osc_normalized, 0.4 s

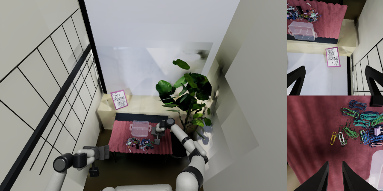R 486 -121 73, 0 0 -100, 19 98 0, 20. L 275 251 361, 56 -3 -83, 0 100 -4, 89. Camera -47 22 1173, 67 -3 -74, -3 -100 1

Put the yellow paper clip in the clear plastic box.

[-0.006, -0.020, -0.048, 0.006, 0.002, -0.048, 0.54, 0.000, 0.000, 0.000, 0.000, 0.000, 0.000, -0.97]
